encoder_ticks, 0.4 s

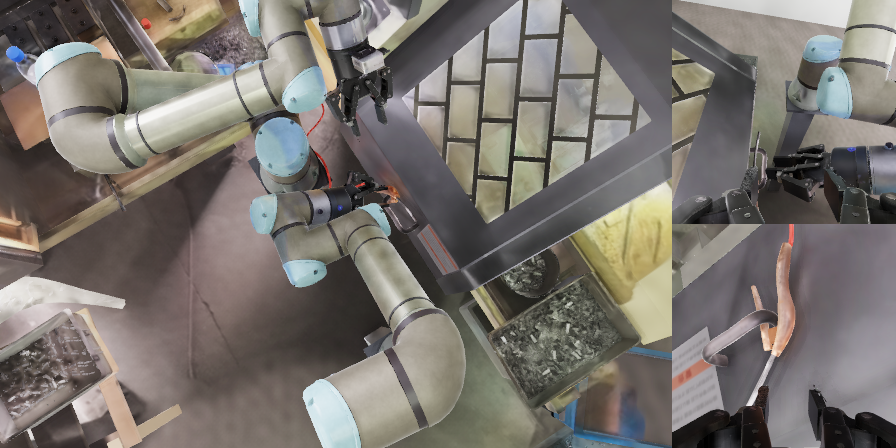R joints 172 -85 132 -126 -147 130, 140 77 489, 82 -22 -53, 46 81 37, 35. L joints 76 -139 127 -83 -135 -108, 157 185 696, -12 -70 -71, -99 1 16, 56. Camera -91 -95 1730, 9 14 -99, 85 -53 0
4006,1085,3547,616,376,3529,35,2911,462,3493,1109,514,815,56

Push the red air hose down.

3992,855,3584,587,582,3286,35,2911,462,3493,1109,514,815,56
